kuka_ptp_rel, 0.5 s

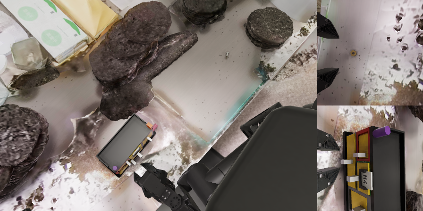R joints -8 -14 80 -97 -49 5 -74, 254 78 67, 70 7 -71, 9 -100 0, 33. L joints -93 84 -127 -120 131 36 49, 247 350 143, 1 0 -100, 9 -100 0, 60. Camera 178 68 946, 22 -23 -95, -72 -69 0

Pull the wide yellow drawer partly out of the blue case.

R: PTP_REL {A1 -1.16, A2 1.61, A3 -1.36, A4 4.67, A5 -0.57, A6 -0.56, A7 3.05}
R: GRIP(21.8)
